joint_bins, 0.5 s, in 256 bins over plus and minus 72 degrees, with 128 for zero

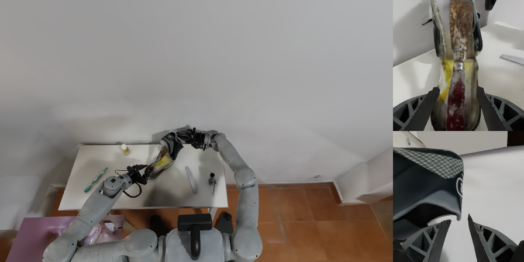R joints -7 -74 -19 -38 1 -57 -21, 618 77 178, 21 98 4, 16 -8 98, 27. L joints 35 7 -17 -117 -75 13 -19, 440 251 92, 64 -55 -53, -66 -76 0, 52. Camera -81 13 1212, 57 -4 -82, -4 -100 2

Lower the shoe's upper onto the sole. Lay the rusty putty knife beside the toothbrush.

128 124 128 130 130 130 129 0 129 118 129 132 130 129 134 0
